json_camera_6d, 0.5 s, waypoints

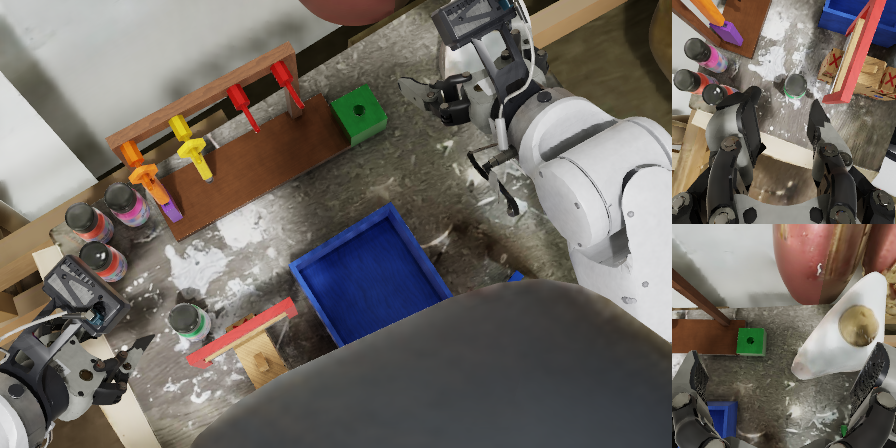R 118 -176 856, -44 -58 69, 86 -50 13, 121. L -208 104 829, 41 -36 84, 77 63 -11, 36. Camera 1022, 0 -21 -98
{"right": {"position": [0.118, -0.176, 0.856], "rotation": [-0.266, -0.648, -0.714, 0.856, -0.499, 0.133], "gripper": 0.121}, "left": {"position": [-0.208, 0.104, 0.829], "rotation": [0.487, -0.690, -0.535, 0.769, 0.629, -0.111], "gripper": 0.036}}

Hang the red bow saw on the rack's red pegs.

{"right": {"position": [0.118, -0.176, 0.856], "rotation": [-0.266, -0.648, -0.714, 0.856, -0.499, 0.133], "gripper": 0.121}, "left": {"position": [-0.164, 0.138, 0.834], "rotation": [0.676, -0.526, -0.516, 0.504, 0.841, -0.197], "gripper": 0.036}}
